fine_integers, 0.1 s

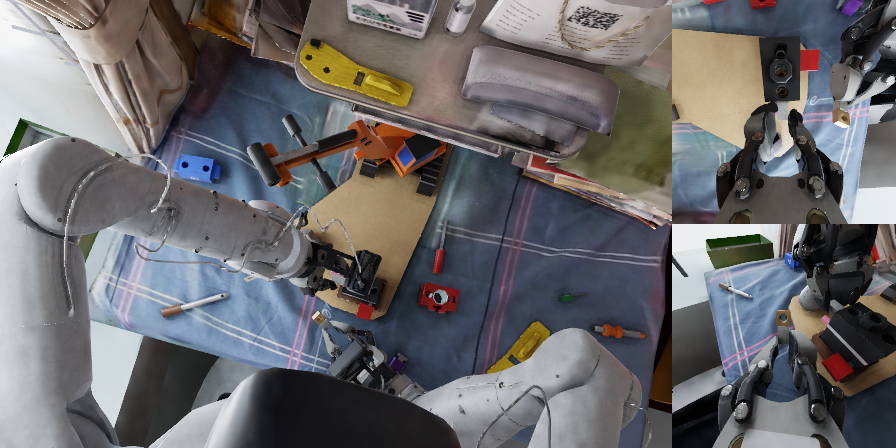R 211 19 62, 48 85 -24, 87 -49 0, 13. L 299 37 84, -3 -45 -89, -100 7 0, 13. Camera 218 8 1192, 16 4 -99, 27 -96 0
21098,1893,6244,-17921,-10532,-14083,1313,29900,3731,8371,18887,-20155,4491,1312

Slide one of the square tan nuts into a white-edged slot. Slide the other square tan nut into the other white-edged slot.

21083,1887,6238,-17938,-10532,-14085,0,29909,3411,8371,18874,-20152,4483,0
